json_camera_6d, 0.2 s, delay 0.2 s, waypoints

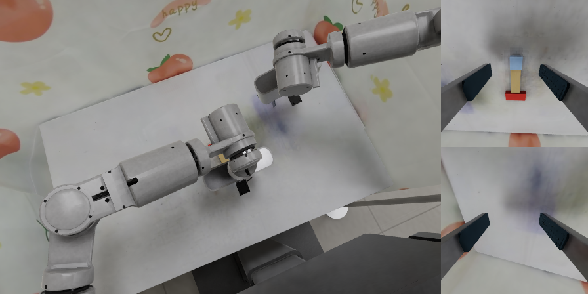R 195 -150 808, 22 14 97, -89 44 14, 79. L 37 79 773, -2 18 98, -92 39 -9, 74. Camera 833, 0 -24 -97
{"right": {"position": [0.195, -0.150, 0.808], "rotation": [0.403, 0.889, -0.218, -0.888, 0.437, 0.142], "gripper": 0.079}, "left": {"position": [0.037, 0.079, 0.773], "rotation": [0.396, 0.905, -0.155, -0.918, 0.387, -0.086], "gripper": 0.074}}

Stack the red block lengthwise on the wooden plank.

{"right": {"position": [0.195, -0.151, 0.809], "rotation": [0.400, 0.890, -0.219, -0.890, 0.434, 0.142], "gripper": 0.079}, "left": {"position": [0.035, 0.075, 0.768], "rotation": [0.390, 0.908, -0.151, -0.920, 0.381, -0.090], "gripper": 0.077}}
